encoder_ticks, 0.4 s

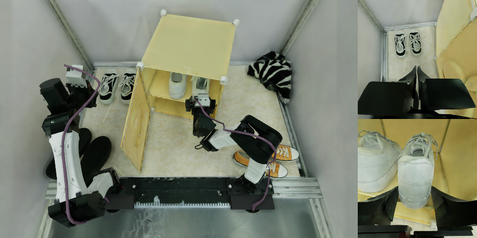R joints 49 101 35 77 52 -12, 368 -89 189, 99 -5 11, -6 -100 4, 74. L joints 18 56 67 -35 26 10, 303 336 327, 92 -15 -36, -15 -99 1, 0. Camera -172 -5 945, 49 2 -87, 0 -100 -2
2605,3199,2451,2921,2640,1914,74,2253,2685,2810,1652,2341,2167,0

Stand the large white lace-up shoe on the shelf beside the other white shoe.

2578,3225,2494,2928,2623,1924,70,2253,2685,2810,1652,2341,2167,0
